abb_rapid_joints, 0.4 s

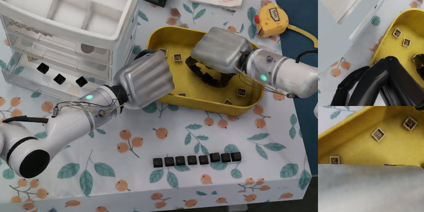R joints 54 -86 -11 -52 -101 46 20, 442 -217 17, -23 16 -96, 66 75 -3, 14, tips -10 99 109, -27 114 136, -27 80 81, -39 88 64, -56 85 55. L joints -70 -115 -8 -61 70 47 64, 426 -86 47, 38 -7 -92, 29 -94 19, 3, tips 1 100 105, 23 109 137, 24 80 83, 37 88 66, 53 88 56. Camera 2 9 866, 41 -13 -90, -7 -99 11
T_ROB_R: MoveAbsJ [53.7,-86.1,-11.2,-52.5,-101.2,46.1,20.4], vmax, fine, tool0;
T_ROB_R: g_MoveTo 14.1;
T_ROB_R: Set_thumb [-9.5,99.1,109.2];
T_ROB_R: Set_index [-26.6,114.4,135.6];
T_ROB_R: Set_middle [-27.4,79.7,81.0];
T_ROB_R: Set_ring [-39.5,88.4,64.0];
T_ROB_R: Set_little [-55.6,84.9,54.8];
T_ROB_L: MoveAbsJ [-69.8,-115.2,-8.4,-60.9,69.8,47.4,64.1], vmax, fine, tool0;
T_ROB_L: g_MoveTo 2.9;
T_ROB_L: Set_thumb [1.2,100.4,104.8];
T_ROB_L: Set_index [23.4,108.5,136.5];
T_ROB_L: Set_middle [24.5,80.4,83.5];
T_ROB_L: Set_ring [37.5,87.5,66.3];
T_ROB_L: Set_little [53.3,87.8,56.3];

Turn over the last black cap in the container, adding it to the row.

T_ROB_R: MoveAbsJ [44.7,-67.9,0.6,-95.1,-66.4,39.2,-40.8], vmax, fine, tool0;
T_ROB_R: g_MoveTo 5.7;
T_ROB_R: Set_thumb [-9.7,98.8,109.9];
T_ROB_R: Set_index [-26.7,114.8,135.8];
T_ROB_L: g_MoveTo 0.0;
T_ROB_L: Set_thumb [1.4,100.2,105.5];
T_ROB_L: Set_index [23.3,108.2,136.3];
